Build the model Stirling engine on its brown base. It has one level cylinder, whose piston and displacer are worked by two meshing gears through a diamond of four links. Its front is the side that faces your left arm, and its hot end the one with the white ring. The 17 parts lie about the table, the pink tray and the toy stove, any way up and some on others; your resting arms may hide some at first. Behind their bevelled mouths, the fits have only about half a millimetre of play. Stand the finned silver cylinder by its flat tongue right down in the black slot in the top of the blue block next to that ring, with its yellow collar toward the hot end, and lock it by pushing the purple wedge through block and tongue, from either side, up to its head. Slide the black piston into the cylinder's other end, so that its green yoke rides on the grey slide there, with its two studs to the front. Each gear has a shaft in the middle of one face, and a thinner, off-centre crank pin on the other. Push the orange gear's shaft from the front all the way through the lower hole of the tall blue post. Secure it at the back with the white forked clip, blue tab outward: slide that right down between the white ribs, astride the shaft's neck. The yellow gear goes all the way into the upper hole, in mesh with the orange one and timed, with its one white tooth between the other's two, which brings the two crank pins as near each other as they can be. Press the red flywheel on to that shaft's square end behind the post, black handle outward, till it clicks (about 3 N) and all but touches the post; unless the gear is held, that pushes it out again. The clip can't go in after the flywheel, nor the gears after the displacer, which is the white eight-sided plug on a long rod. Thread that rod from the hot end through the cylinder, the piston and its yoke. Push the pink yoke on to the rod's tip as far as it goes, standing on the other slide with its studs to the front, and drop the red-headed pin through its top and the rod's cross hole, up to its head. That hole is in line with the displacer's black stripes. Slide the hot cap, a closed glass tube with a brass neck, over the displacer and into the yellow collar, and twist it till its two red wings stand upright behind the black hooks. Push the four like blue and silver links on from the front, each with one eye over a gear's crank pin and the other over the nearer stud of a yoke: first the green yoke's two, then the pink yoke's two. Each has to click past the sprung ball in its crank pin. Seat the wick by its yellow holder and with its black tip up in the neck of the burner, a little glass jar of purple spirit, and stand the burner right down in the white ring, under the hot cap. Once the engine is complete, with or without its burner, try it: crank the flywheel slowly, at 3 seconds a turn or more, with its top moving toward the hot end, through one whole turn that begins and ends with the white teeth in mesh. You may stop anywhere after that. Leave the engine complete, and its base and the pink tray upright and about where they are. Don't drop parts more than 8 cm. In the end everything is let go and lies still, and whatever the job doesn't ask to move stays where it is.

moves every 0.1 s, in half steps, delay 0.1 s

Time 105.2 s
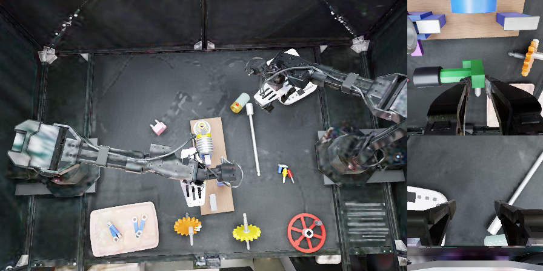C576 R564743333517596478422499437055 L496727270499600500514500401016

L540508495
L534506500
L530506502
L528502504
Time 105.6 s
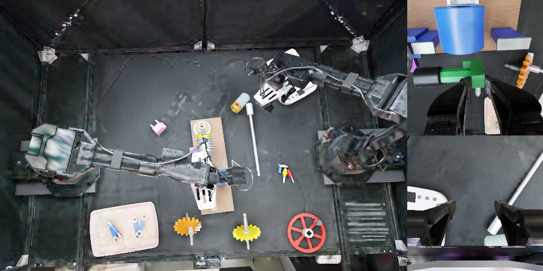C576 R564743333517596478422499437055 L502730269500600500514500401016

L524502506
L522502505
L520502507
L519500509
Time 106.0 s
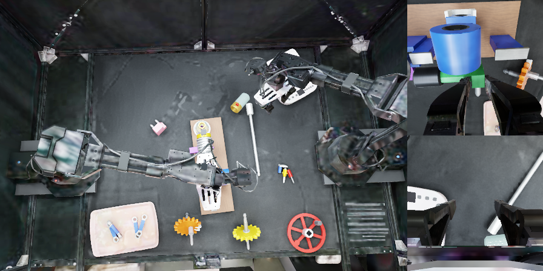C576 R564743333517596478422499437055 L505732268500600500514500401016

L519498509
L513496511
L509494511
L507492511500498494490
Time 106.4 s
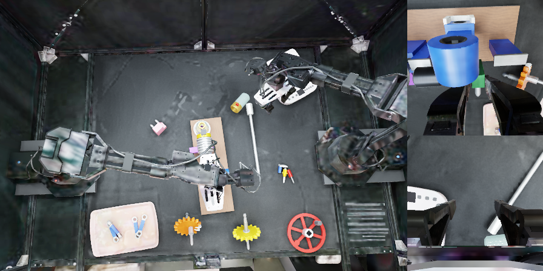C576 R564743333517596478422499437055 L507733268500600500514500401016

L507494511
L505492512
L503492510
L501492510
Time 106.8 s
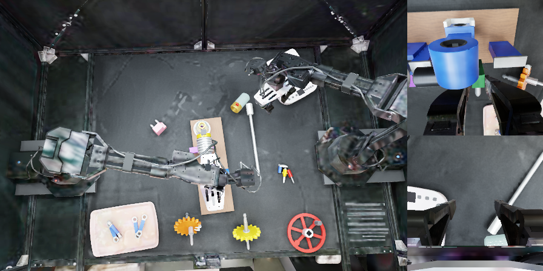C576 R564743333517596478422499437055 L508733268501600500514499401016

L502494506
L500492504
L500494500
L500494502
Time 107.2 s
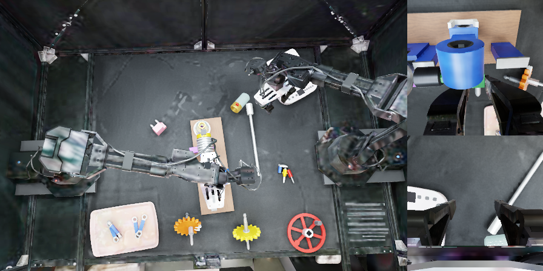C576 R564743333517596478422499437055 L508732269502600500515500401016

hold
hold
hold
hold
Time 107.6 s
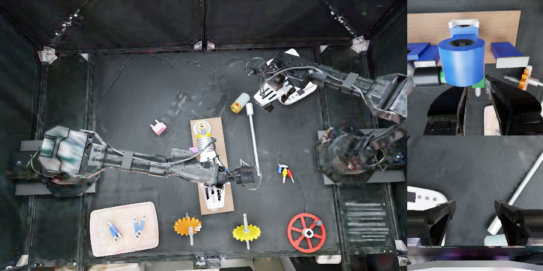C576 R564743333517596478422499437055 L508732270502600500515500401016

L500500504
L499500510502500500490
L497502514504500500490
L497502514
L499502508
L500502506
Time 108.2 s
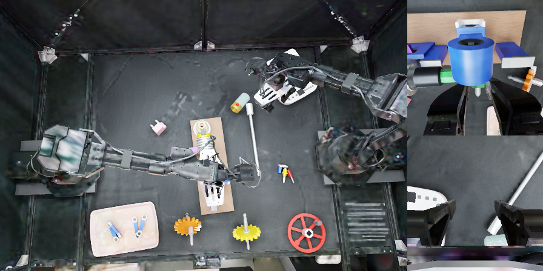C576 R564743333517596478422499437055 L508732272502600501515501401016

hold
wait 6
L500500502
L498500506502500500490
L500498506
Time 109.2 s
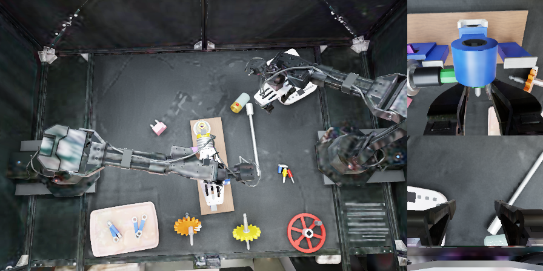C576 R564743333517596478422499437055 L508732272502600502514501401016

L497500508500498498490
L499498508
L499498510
L497498510
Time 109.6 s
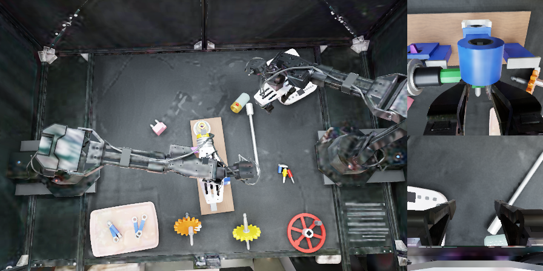C576 R564743333517596478422499437055 L507732274503600502515502401016

L497500512
L499498516
L499500522
L498498524
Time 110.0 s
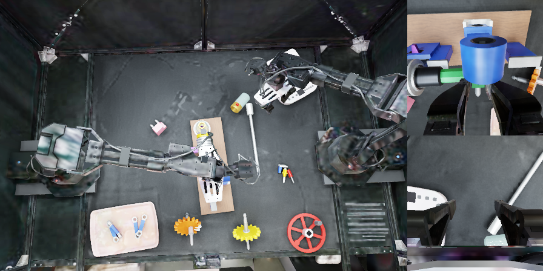C576 R564743333517596478422499437055 L507732275503600502514501401016

L497498520
L497498516
L499498512
L499498516
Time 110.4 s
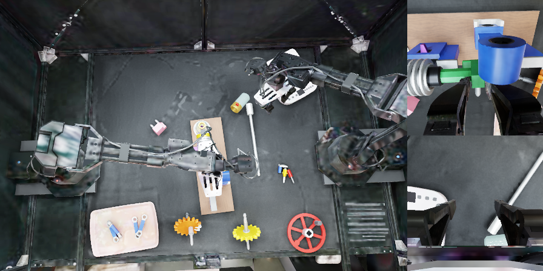C576 R564743333517596478422499437055 L507732278503600502515501401016

L497498518
L497496516
L499498516
L499498516
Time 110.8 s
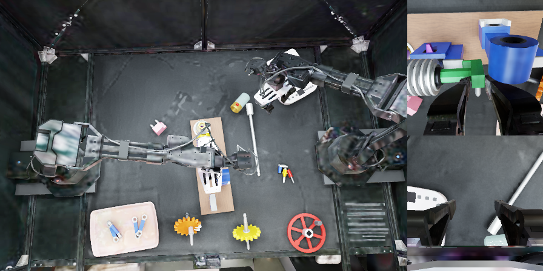C576 R564743333517596478422499437055 L506732280503600502515501401016

L499498518
L497498520
L499498520
L499498518
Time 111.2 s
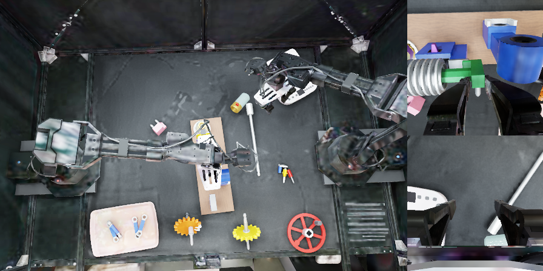C576 R564743333517596478422499437055 L506732282503600502515501401016

L499498518
L499500520
L499500520
L499498516
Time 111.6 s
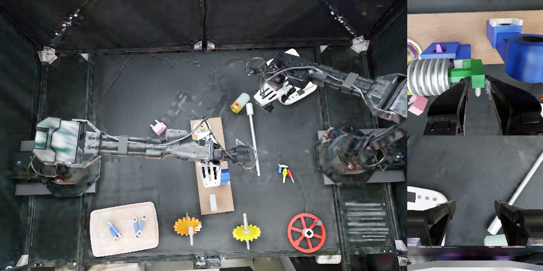C576 R564743333517596478422499437055 L506732284503600502515501401016

L499500510
L499500508
L500498506
L500498506
